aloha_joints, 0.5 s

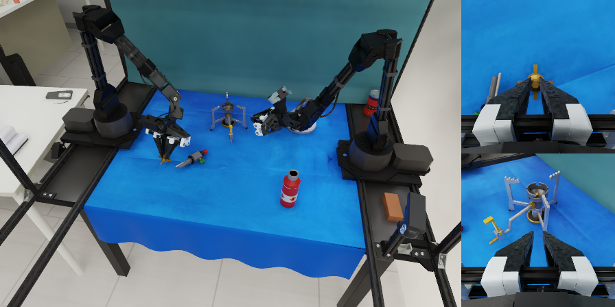R joints 4 9 54 45 -52 -20, 83 -59 96, 49 81 -32, 86 -51 1, 13. L joints -7 4 46 -36 54 126, -122 230 51, -46 16 -87, 29 96 2, 11. Camera -819 -128 792, 70 13 -70, 17 -99 -1
[-0.115, 0.072, 0.796, -0.632, 0.941, 2.203, 0.21, 0.067, 0.155, 0.940, 0.780, -0.907, -0.357, 0.24]

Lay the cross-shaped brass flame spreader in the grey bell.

[-0.117, 0.033, 0.775, -0.612, 0.979, 2.166, 0.00, 0.067, 0.155, 0.940, 0.780, -0.907, -0.357, 0.24]
